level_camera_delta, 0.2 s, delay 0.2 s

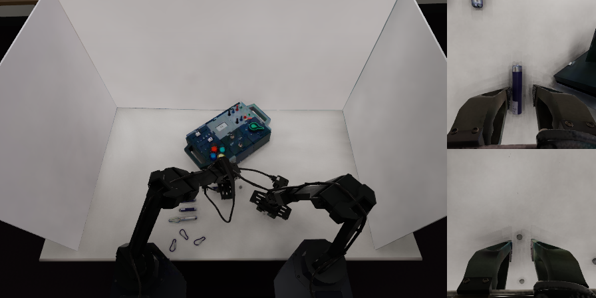R 142 1048 340, -11 99 5, -87 -13 47, 22. L -38 1062 454, -26 96 13, -6 -15 99, 28. Camera 1078, -2 86 51, 100 2 0

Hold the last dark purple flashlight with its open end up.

R500500500500500500499 L498502498500499500475
